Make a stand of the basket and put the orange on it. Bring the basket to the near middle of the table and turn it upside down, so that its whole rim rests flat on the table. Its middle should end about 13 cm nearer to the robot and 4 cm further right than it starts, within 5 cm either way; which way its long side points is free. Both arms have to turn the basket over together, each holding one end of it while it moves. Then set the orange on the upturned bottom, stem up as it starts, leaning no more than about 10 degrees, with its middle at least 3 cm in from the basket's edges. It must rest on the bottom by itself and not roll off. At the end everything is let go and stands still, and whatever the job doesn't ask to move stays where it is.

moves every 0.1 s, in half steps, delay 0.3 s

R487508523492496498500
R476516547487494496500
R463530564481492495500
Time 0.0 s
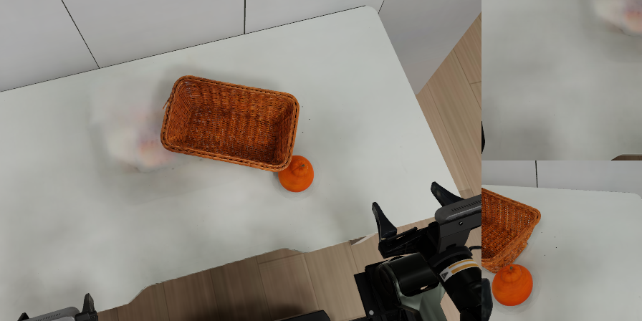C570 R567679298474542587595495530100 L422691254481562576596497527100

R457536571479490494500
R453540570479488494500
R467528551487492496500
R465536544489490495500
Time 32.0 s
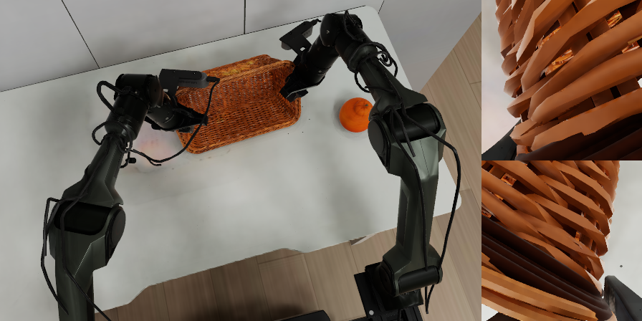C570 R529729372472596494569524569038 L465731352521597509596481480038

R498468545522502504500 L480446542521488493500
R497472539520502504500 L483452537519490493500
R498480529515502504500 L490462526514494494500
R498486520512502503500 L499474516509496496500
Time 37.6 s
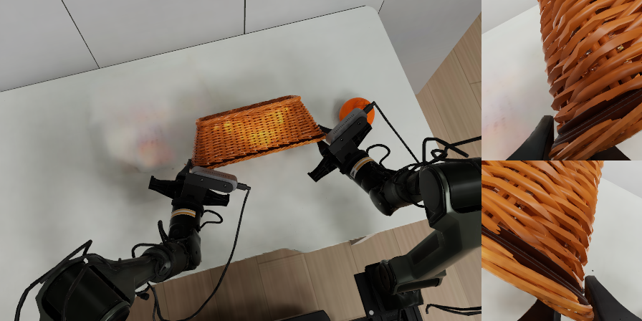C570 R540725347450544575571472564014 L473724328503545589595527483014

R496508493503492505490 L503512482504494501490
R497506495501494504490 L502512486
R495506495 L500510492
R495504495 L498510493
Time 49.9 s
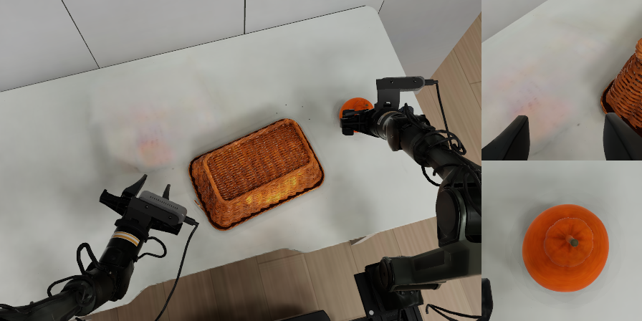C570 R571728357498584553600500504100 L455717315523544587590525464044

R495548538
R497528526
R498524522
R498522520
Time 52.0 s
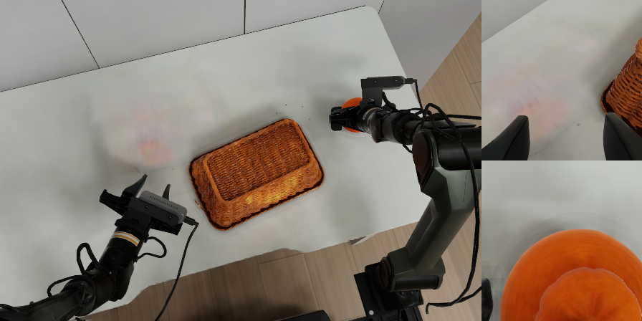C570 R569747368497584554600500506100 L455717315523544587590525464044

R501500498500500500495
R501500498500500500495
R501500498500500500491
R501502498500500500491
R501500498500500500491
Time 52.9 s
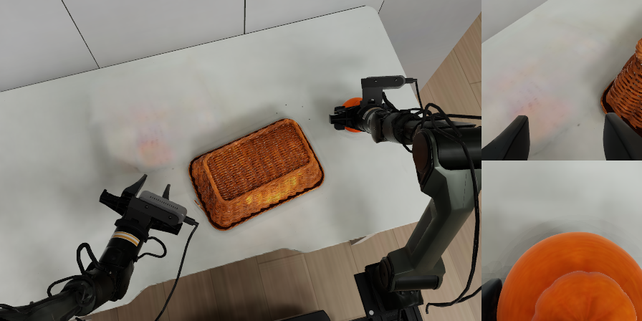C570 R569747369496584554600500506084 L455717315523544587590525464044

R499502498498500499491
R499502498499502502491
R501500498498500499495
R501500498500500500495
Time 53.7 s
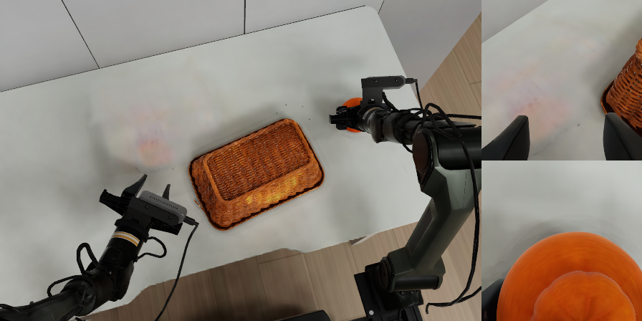C570 R569747368497584554600501506076 L455717315523544587590525464044

R434388469504478499500
R422396461502472499500
R411408456502468501500
R405416452504466501500
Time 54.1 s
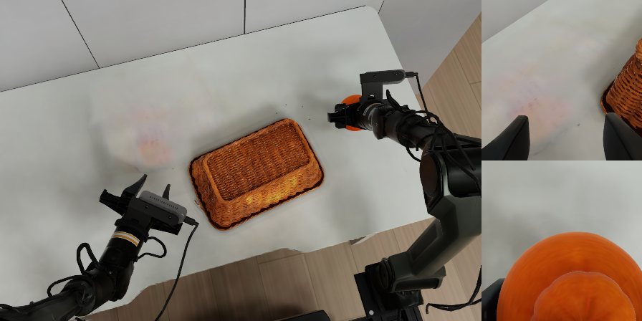C570 R564735365494585552599500511076 L455717315523544587590525464044

R410430458506468502500
R415442461506474502500
R424450466506476502500
R424456468505478504500
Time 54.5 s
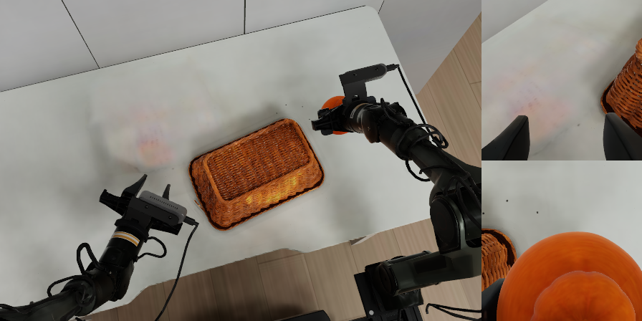C570 R550722356485586549596500528076 L455717315523544587590525464044

R424460468506478502500
R424464468506478502500
R422470467505476504500
R422474467507474504500
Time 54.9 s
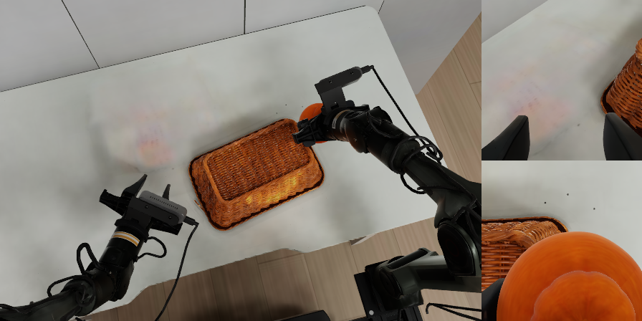C570 R537717349478586546591501542076 L455717315523544587590525464044

R420476467507474504500
R420486467507470504500
R423494470505470504500
R430502474505472504500
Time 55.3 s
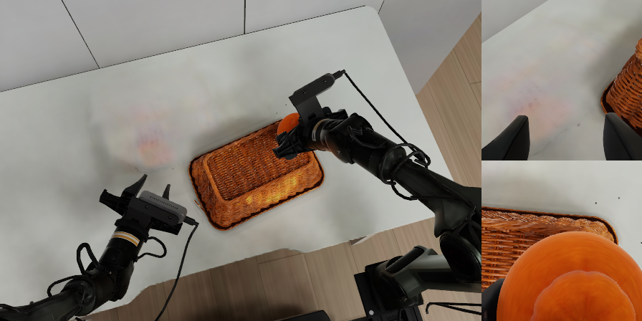C570 R527715343473586543585501553076 L455717315523544587590525464044

R448498485505482504500
R458502494507488506500
R465506500506494508500
R466510503506494508500
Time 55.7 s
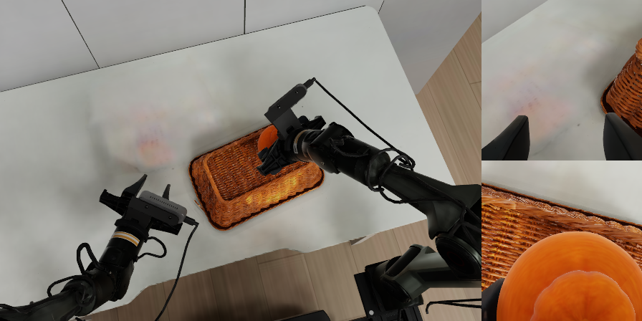C570 R515716335467587537574500567076 L455717315523544587590525464044

R473512501507496506500
R477510500505496505500
R479508500505498505500
R481506501505496505500
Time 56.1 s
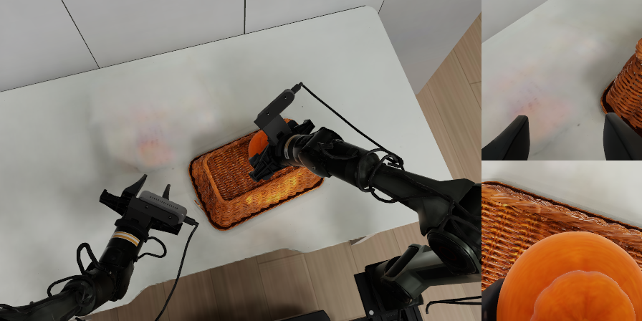C570 R510719334464586536571500570076 L455717315523544587590525464044

R481504501505496505500
R481504501505496504500
R483502501505498505500
R487500502505498504500
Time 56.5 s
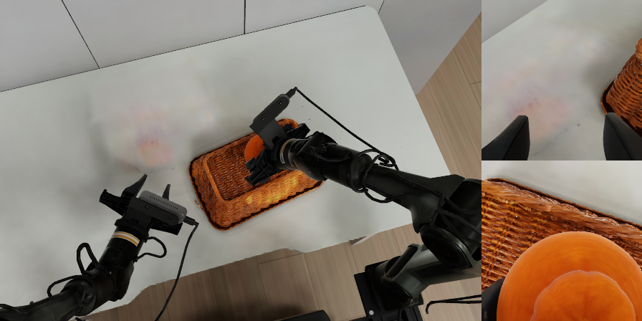C570 R509722333463586535570500571076 L455717315523544587590525464044

R491500502
R494500500
R494500500
R493500502
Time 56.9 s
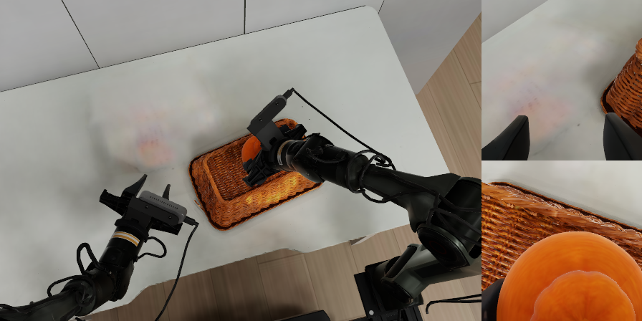C570 R507722333462585536569500572076 L455717315523544587590525464044

R494500500
R496500501
hold
hold
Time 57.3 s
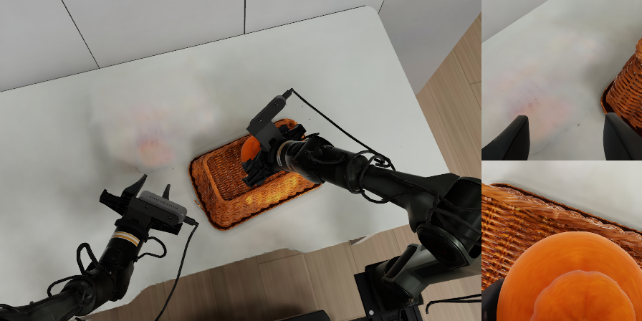C570 R507722333462585537569500572076 L455717315523544587590525464044

hold
R500500500500500500525
R500500500500500500525
R500498500500500500514
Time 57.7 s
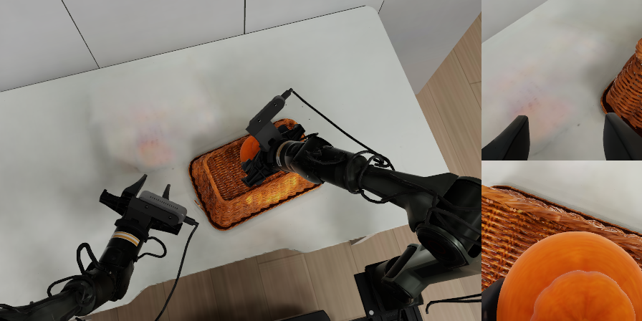C570 R506722333461584537569500573076 L455717315523544587590525464044

hold
hold
hold
hold
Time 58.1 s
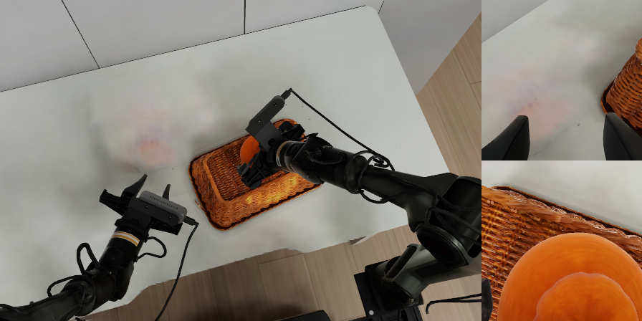C570 R506722333461584537569500573100 L455717315523544587590525464044

R512478489
R523456479
R541426466500504500500
R556406456
R575406457499514502500
R591412459499522504500
R583442472499522504500
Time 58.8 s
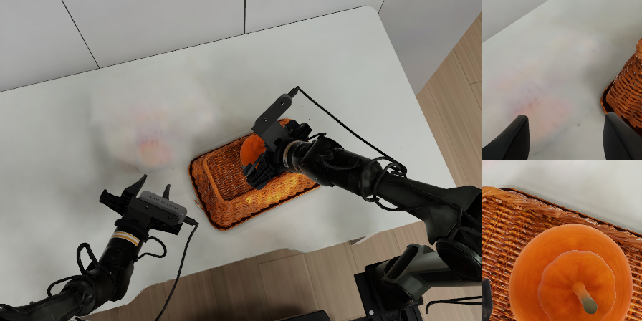C570 R510714330461583539569499572100 L455717315523544587590525464044

R569468484500516500500
R554484494501512498500
R542490497501508498500
R536492498
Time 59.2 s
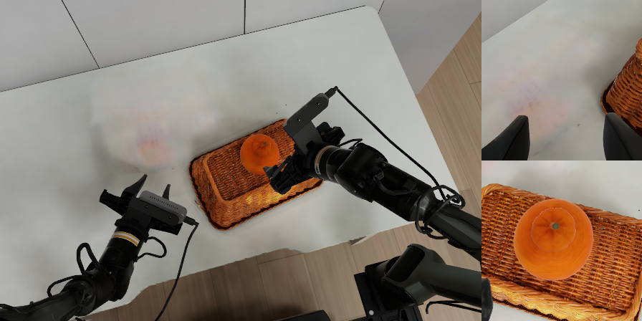C570 R521700325461582543575501566100 L455717315523544587590525464044

R530492498
R524494494498504499500
R523494494
R523494494
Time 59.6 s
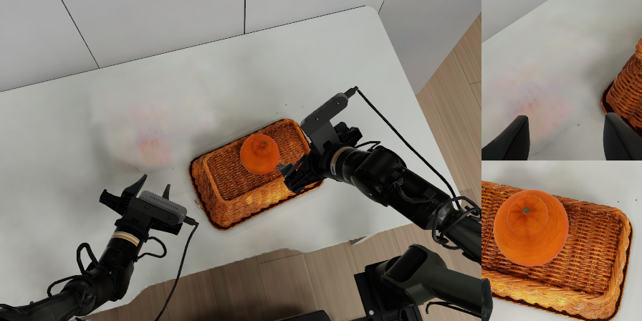C570 R527698325464581546578499563100 L455717315523544587590525464044

R520496495498504499500
R514498494
R510500494
R507500496
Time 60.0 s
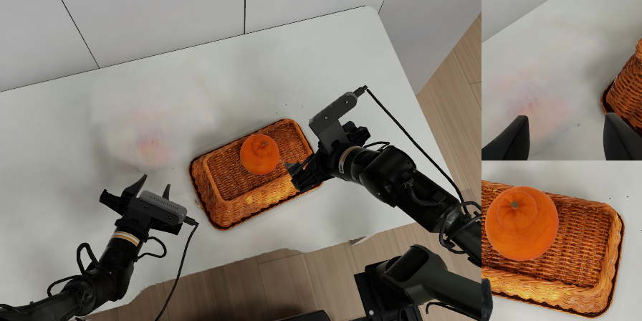C570 R530696325465581546579499561100 L455717315523544587590525464044

R505500495
R505500495
R505500497
hold
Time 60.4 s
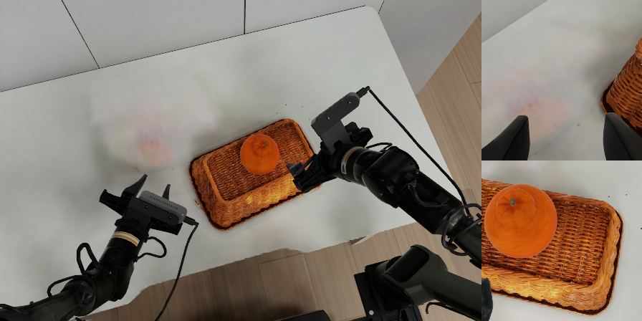C570 R531696324465581546579500561100 L455717315523544587590525464044

hold
hold
hold
hold
